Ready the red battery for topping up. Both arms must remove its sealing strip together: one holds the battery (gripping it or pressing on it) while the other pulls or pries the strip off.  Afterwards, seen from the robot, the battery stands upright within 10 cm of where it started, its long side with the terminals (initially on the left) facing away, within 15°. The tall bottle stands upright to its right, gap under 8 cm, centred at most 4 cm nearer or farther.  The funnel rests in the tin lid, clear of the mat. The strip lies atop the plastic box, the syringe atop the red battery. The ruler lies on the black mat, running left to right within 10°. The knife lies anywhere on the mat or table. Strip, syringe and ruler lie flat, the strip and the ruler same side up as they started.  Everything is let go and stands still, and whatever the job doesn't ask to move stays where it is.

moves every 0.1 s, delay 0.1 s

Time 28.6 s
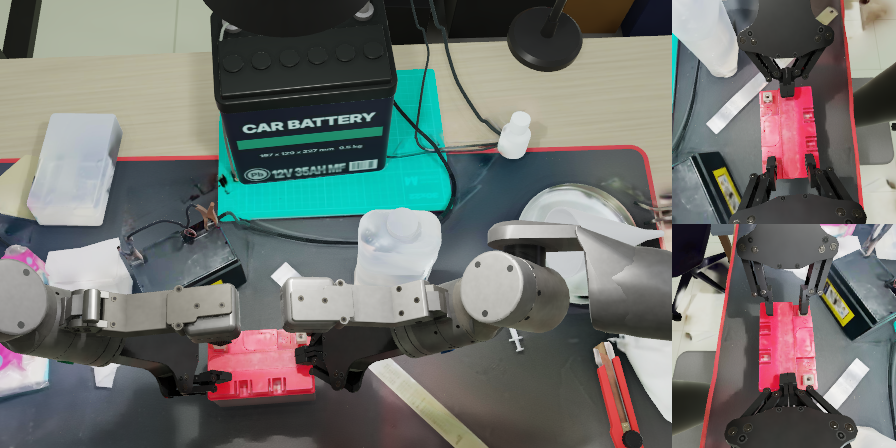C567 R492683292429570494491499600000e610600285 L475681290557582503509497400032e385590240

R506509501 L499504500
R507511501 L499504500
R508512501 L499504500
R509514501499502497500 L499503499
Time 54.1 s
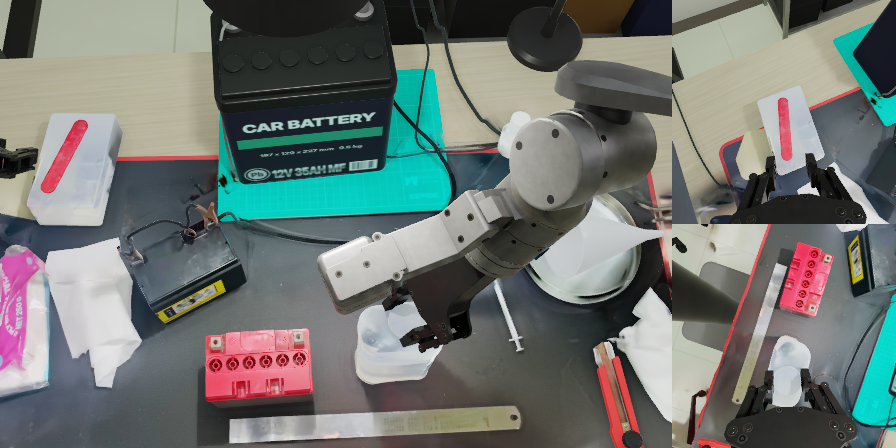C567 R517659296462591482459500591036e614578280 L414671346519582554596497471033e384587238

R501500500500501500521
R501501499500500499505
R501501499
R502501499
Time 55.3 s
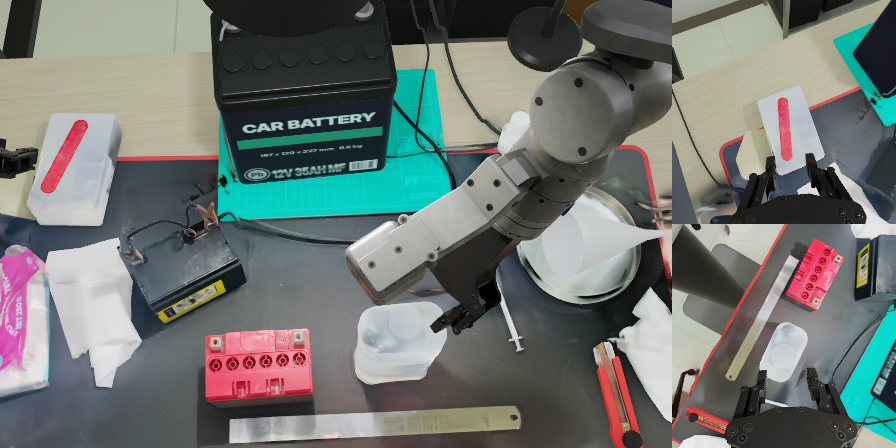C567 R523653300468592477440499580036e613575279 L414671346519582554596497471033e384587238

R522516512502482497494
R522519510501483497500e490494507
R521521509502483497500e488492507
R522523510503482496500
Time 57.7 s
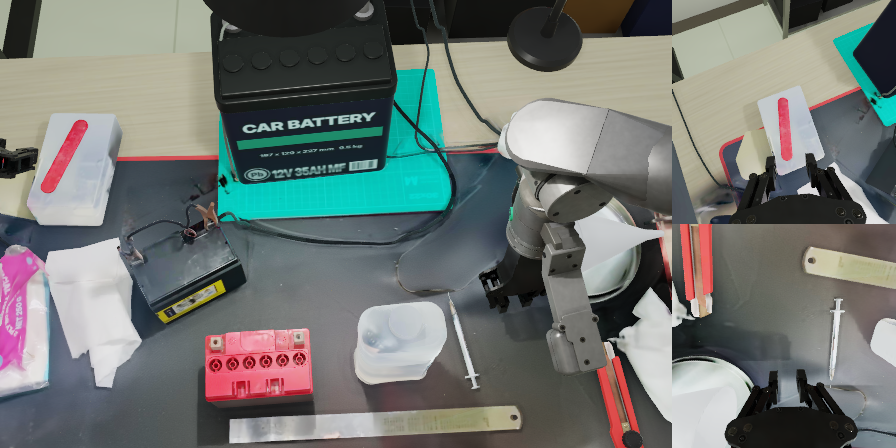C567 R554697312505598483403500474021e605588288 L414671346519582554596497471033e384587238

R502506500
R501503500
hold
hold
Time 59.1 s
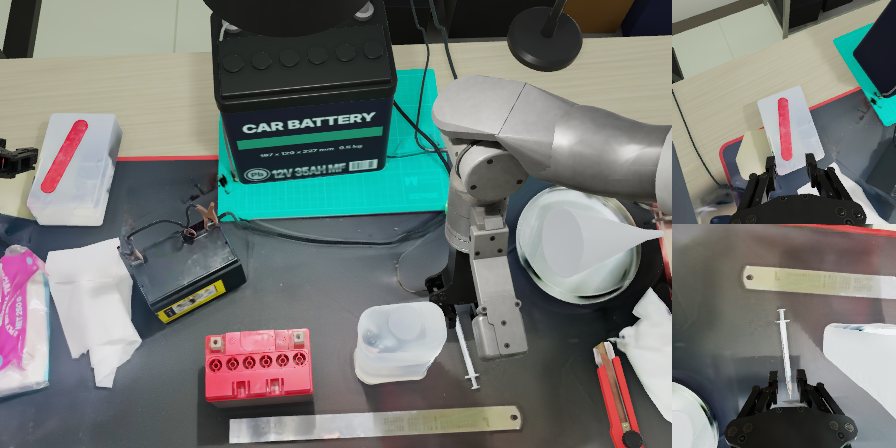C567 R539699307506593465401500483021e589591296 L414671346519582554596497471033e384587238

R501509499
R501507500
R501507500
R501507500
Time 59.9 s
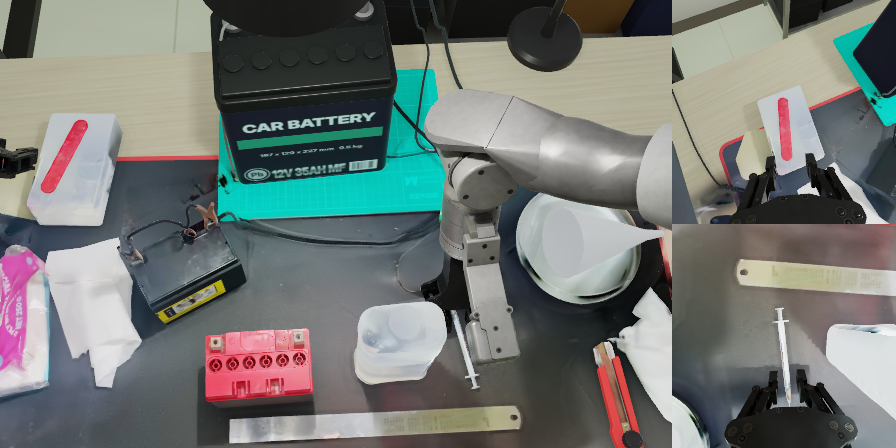C567 R539705307506593464401500484010e587595297 L414671346519582554596497471033e384587238

R502502500500500499491
R502502500
R502502500
R502502500
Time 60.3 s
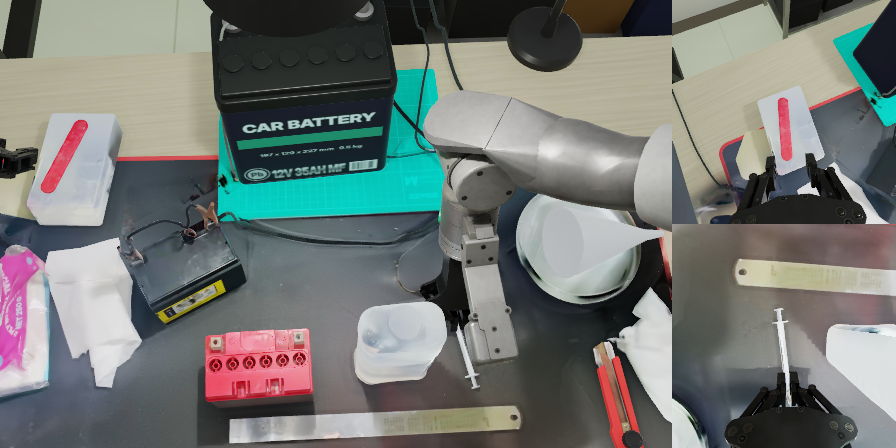C567 R539705307506593464401500484005e587595297 L414671346519582554596497471033e384587238

R502501500
R502501500
R502502500
R502502500
R502501500
R502501500
R504489503
R506476507501501500496
R498469525504507500496
R490468539505512500496
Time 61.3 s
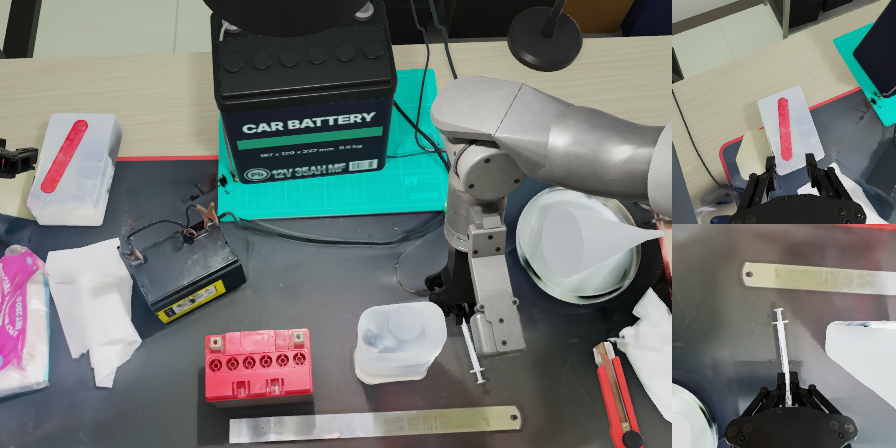C567 R539699309505593464401500486005e588592296 L414671346519582554596497471033e384587238

R483470545506515500496
R479472544507517499496
R475476531505517499496
R472480519503517500496
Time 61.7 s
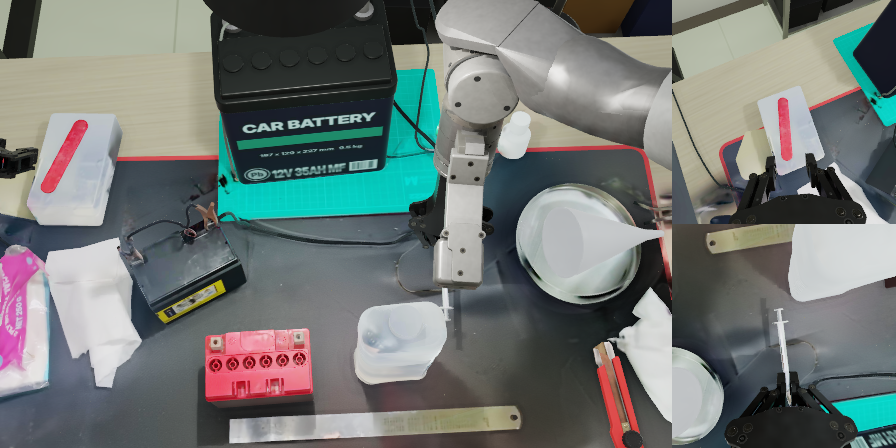C567 R531687324498596471400501509005e583586297 L414671346519582554596497471033e384587238

R483489510502511500496e486487501
R481491504501511500496e486486501
R475489501500516499496
R468489497499518500496
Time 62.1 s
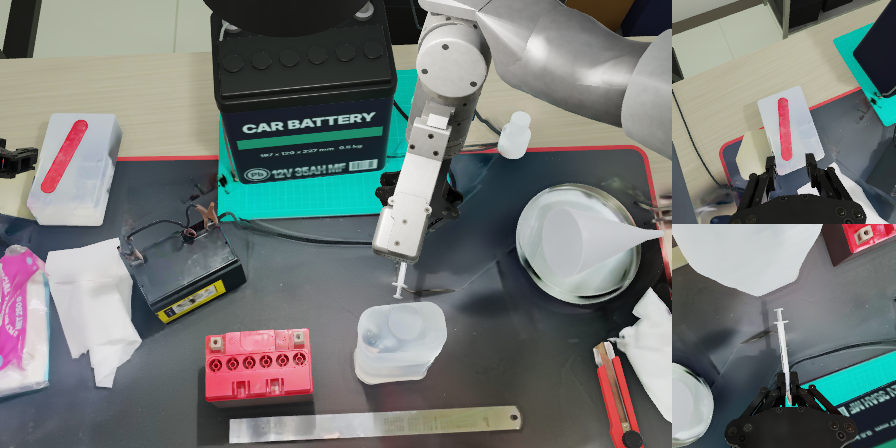C567 R521682328491596473405500530005e578582298 L414671346519582554596497471033e384587238

R467490494499518500496
R480494495500510500496
R480494495500510501496
R472492494499516501496
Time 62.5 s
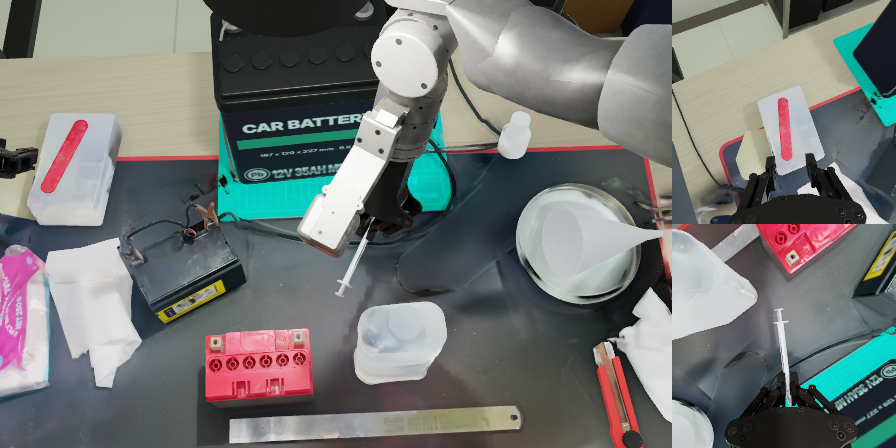C567 R510679325485596475413500550005e575580298 L414671346519582554596497471033e384587238

R480494495499510500496
R480495492499510500496
R474494489499517501497e495492499
R471494480499518501496e498491498
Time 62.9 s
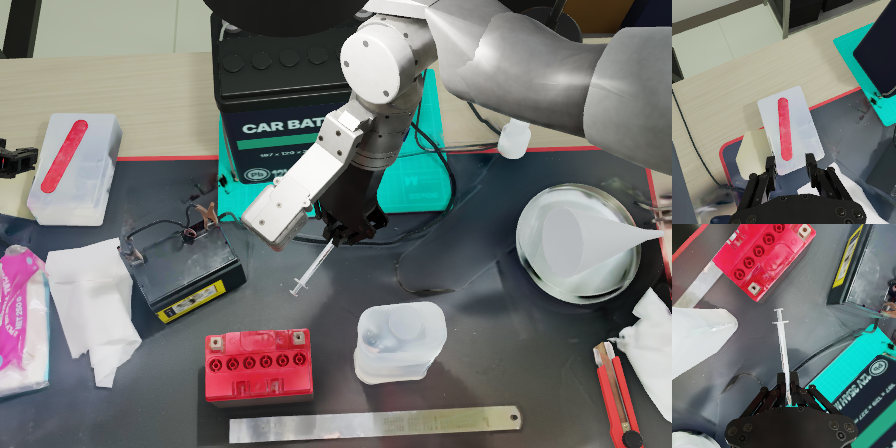C567 R497676321477595477428500570005e573579298 L414671346519582554596497471033e384587238

R476497476499517500496
R486498483499509500497
R492500481500508501496
R490502473500513501496
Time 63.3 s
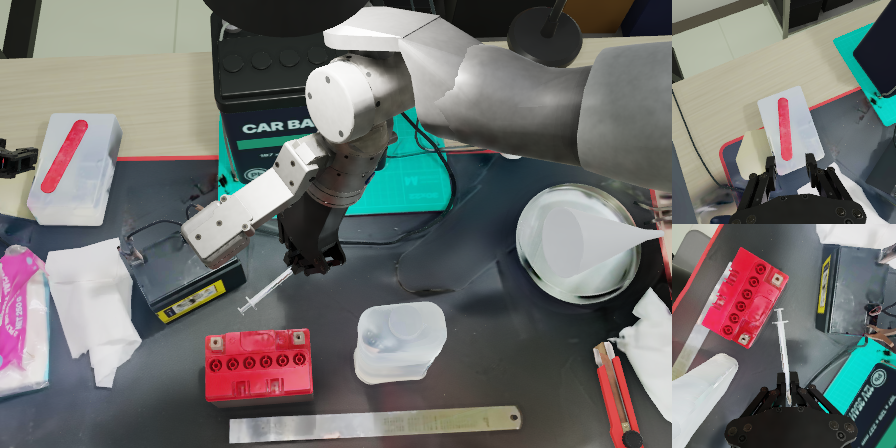C567 R490675314473594482443500582005e574577297 L414671346519582554596497471033e384587238

R491502469499511501497
R494503469499510501497e514512500
R496505470499510500497e515516501
R496505470498508501497
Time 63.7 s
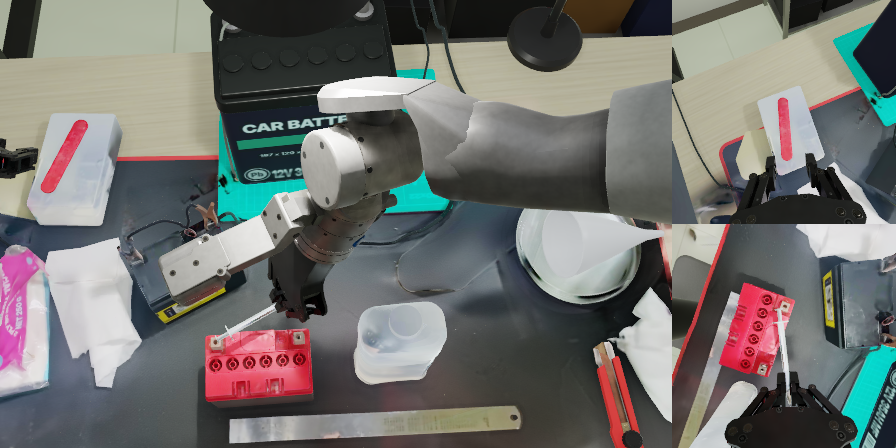C567 R488676303469594486456499590005e578579297 L414671346519582554596497471033e384587238

R496504475499507501497
R499502485499504500497
R499505489499502500497
R500508492500503500497
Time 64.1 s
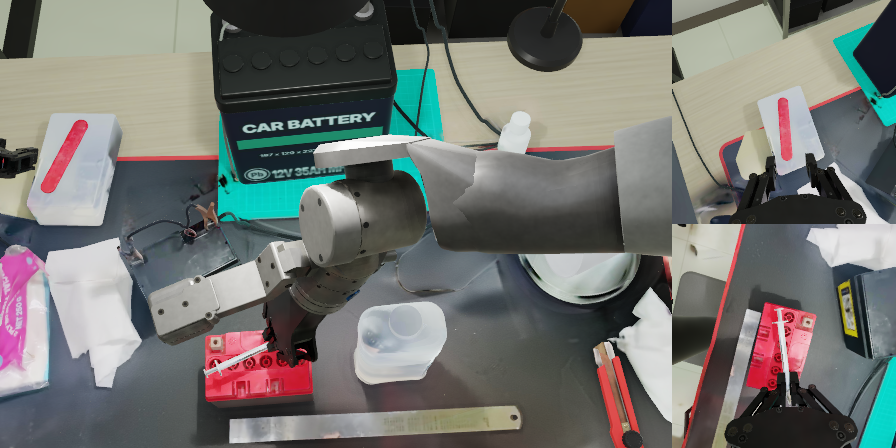C567 R486678295467594488464500593005e581584297 L414671346519582554596497471033e384587238

R501509491499503500497
R501507493
R501503497
R501504499
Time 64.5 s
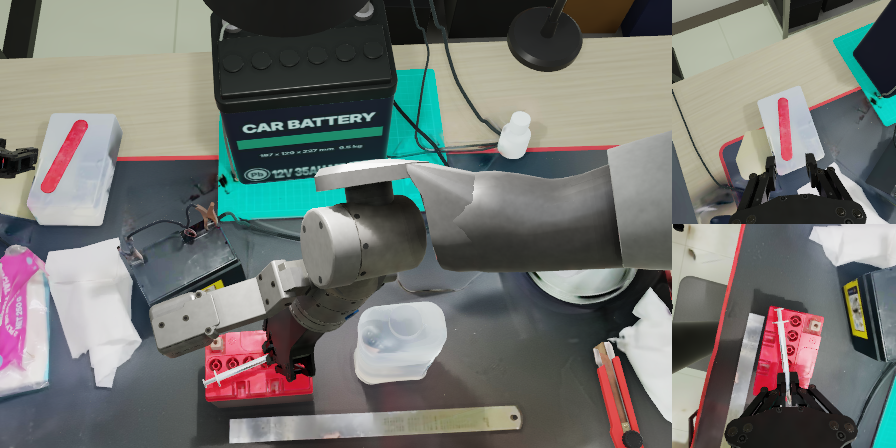C567 R486681292467594488467500594005e581586298 L414671346519582554596497471033e384587238

R501506500
R501508500
R501508500
R501505500
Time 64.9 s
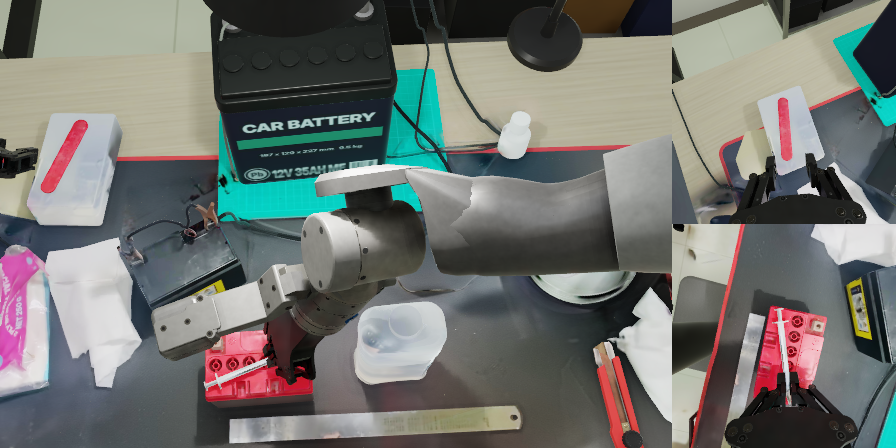C567 R486683292467594488467501594005e581588298 L414671346519582554596497471033e384587238

R500503500
hold
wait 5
R501500500500500500517
R501498500500500500517
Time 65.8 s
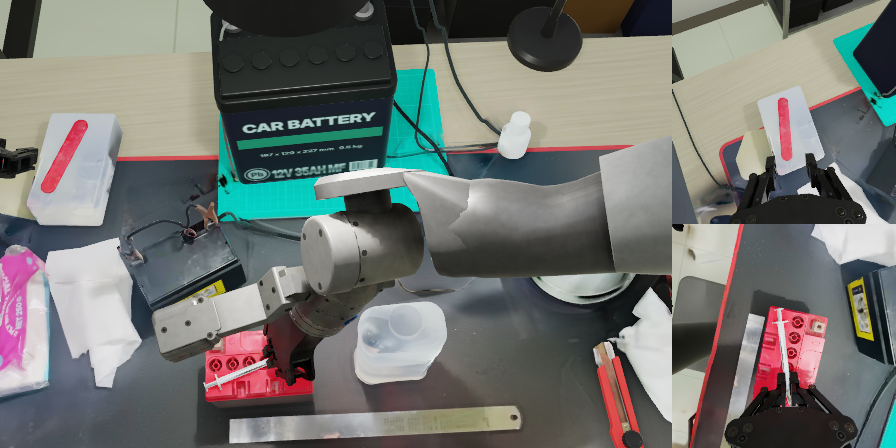C567 R486684292467594488467501594008e581588298 L414671346519582554596497471033e384587238

R501498500500500500513
R500498501
R500489502
R500480502
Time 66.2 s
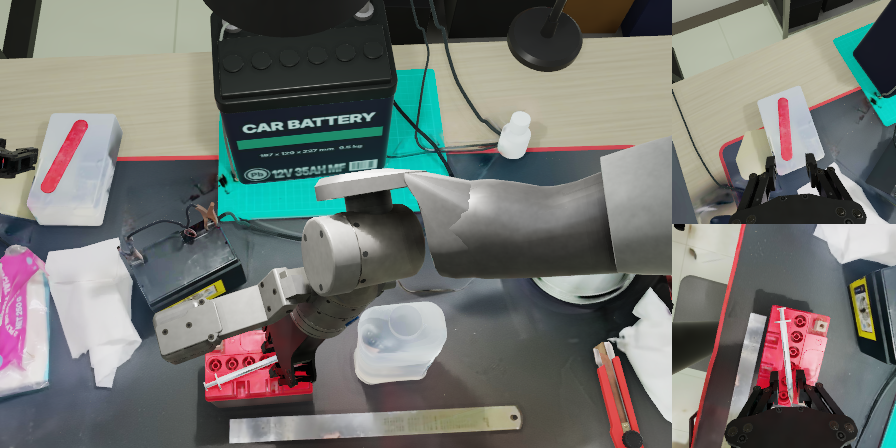C567 R486683292467594487467501594020e581587298 L414671346519582554596497471033e384587238

R499472502
R499468501
R499457502
R499447502
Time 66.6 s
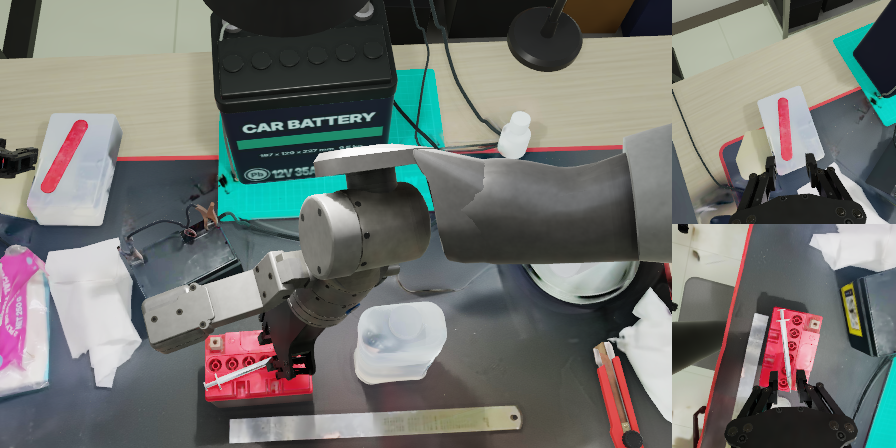C567 R486672291467594487467502594020e583582297 L414671346519582554596497471033e384587238

R498464503
R498487503e504498498
R501498500e503504500
R500498499
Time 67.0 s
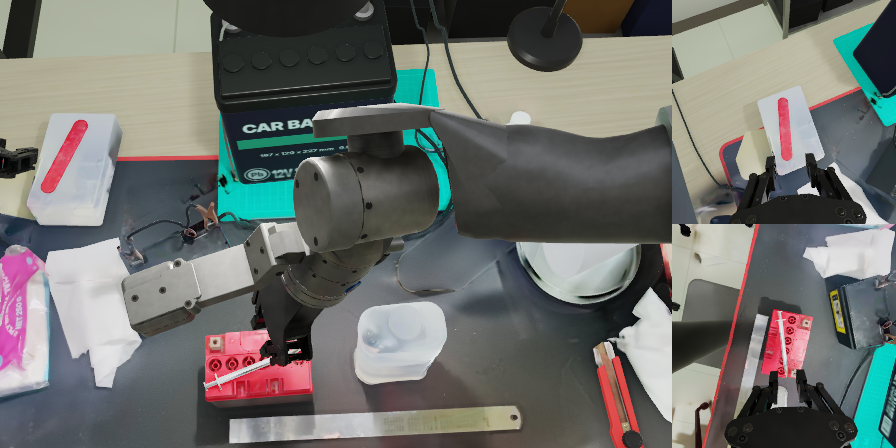C567 R486662292467594488467500594020e584576295 L414671346519582554596497471033e384587238

hold
hold
hold
hold
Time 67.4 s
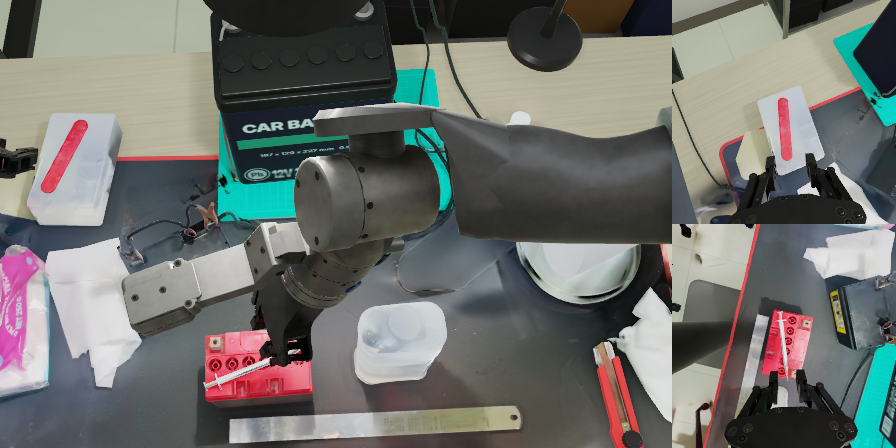C567 R486661292467594488467501594020e584577295 L414671346519582554596497471033e384587238

hold
hold
hold
hold
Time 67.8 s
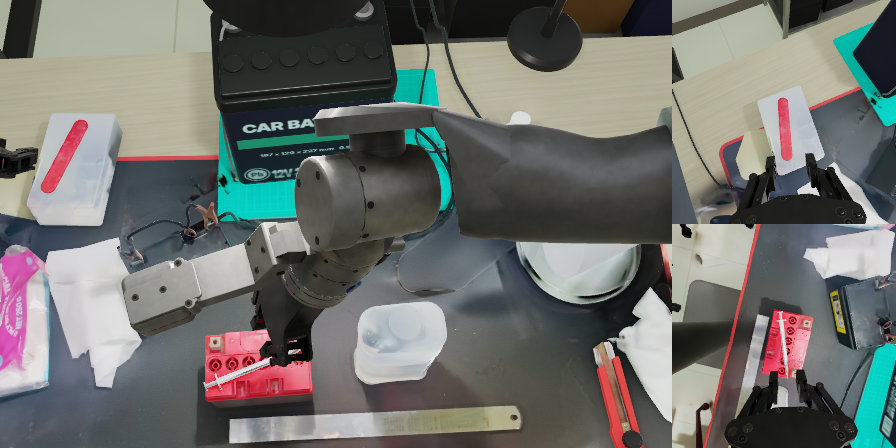C567 R486661292467594488467501594020e584577295 L414671346519582554596497471033e384587238

hold
hold
hold
hold
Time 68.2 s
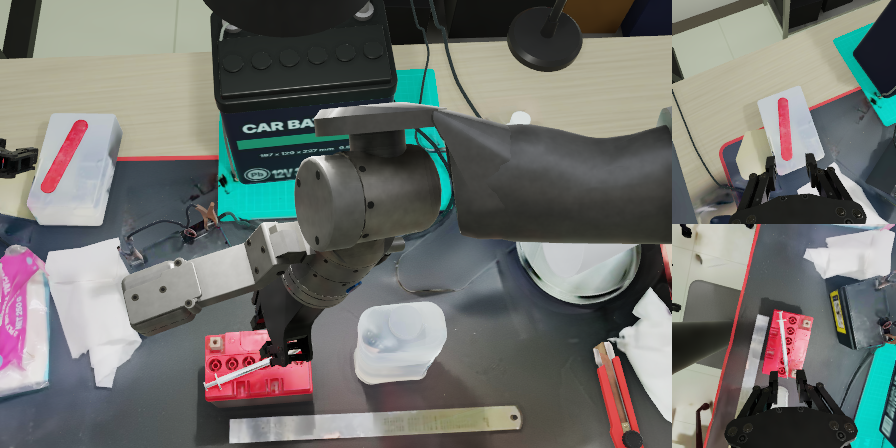C567 R486661292467594488467501594020e584577295 L414671346519582554596497471033e384587238

done
